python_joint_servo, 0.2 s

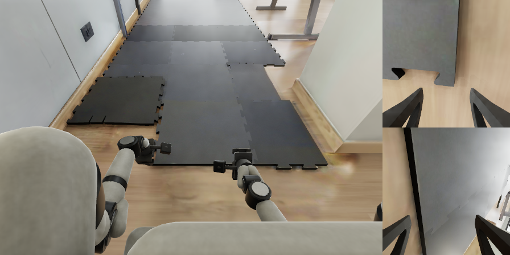R joints 25 13 -15 -109 -91 14 -30, 517 -130 99, 77 0 -63, 63 1 77, 74. L joints -6 14 -2 -74 -70 -3 -66, 555 244 50, 17 -8 -98, -99 -1 -17, 51. Torso joints 14. Base. Camera 64 60 753, 70 0 -71, 0 -100 0
right.servo_j([0.437, 0.226, -0.269, -1.904, -1.582, 0.248, -0.527])
right.gripper.move(0.074)
left.servo_j([-0.111, 0.237, -0.039, -1.290, -1.229, -0.052, -1.157])
left.gripper.move(0.051)
torso.move(0.014)
base.move(0.000, 0.000, 0.000)

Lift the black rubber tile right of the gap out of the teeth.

left.servo_j([-0.138, 0.219, -0.032, -1.206, -1.231, -0.075, -1.132])
left.gripper.move(0.052)
